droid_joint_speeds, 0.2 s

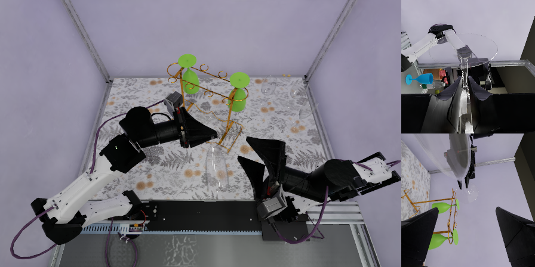R joints 108 35 62 -23 36 -85, 64 -89 442, 31 95 5, 10 -9 99, 90. L joints -48 57 68 -10 27 -90, 128 -5 434, 27 -96 1, -3 0 100, 10. Camera -169 19 940, 50 1 -86, 1 -100 -1

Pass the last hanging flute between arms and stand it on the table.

[0.07, -0.01, -0.02, -0.07, -0.07, -0.12, 0.00, 0.00, -0.01, -0.03, 0.04, -0.01, -0.02, 1.00]
